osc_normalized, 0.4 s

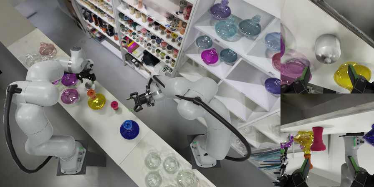R 311 66 90, -21 91 -36, -97 -24 -3, 87. L 523 390 93, -22 4 -97, -16 -99 -1, 87. Camera -149 -26 1308, 41 -1 -91, -4 -100 -1

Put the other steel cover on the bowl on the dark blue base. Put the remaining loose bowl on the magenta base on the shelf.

[0.126, 0.107, -0.083, 0.005, 0.002, -0.003, -1.00, -0.001, -0.005, 0.001, 0.000, 0.002, -0.003, -1.00]
